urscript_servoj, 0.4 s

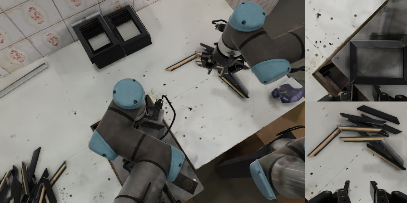R joints 84 -101 125 -114 -89 219, 389 -289 162, -1 1 -100, -70 -71 0, 40. L joints 33 -79 113 -124 -90 -102, 386 35 103, 0 0 -100, -71 70 0, 39. Camera 185 91 971, 26 -16 -95, -51 -86 0
servoj([1.4669, -1.7612, 2.1770, -1.9814, -1.5606, 3.8205]) # right
rq_move(139) # right
servoj([0.5794, -1.3839, 1.9759, -2.1615, -1.5733, -1.7823]) # left
rq_move(140) # left

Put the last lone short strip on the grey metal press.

rq_move(138) # right
servoj([0.7317, -1.6051, 2.0728, -2.0364, -1.5728, -1.6308]) # left
rq_move(139) # left
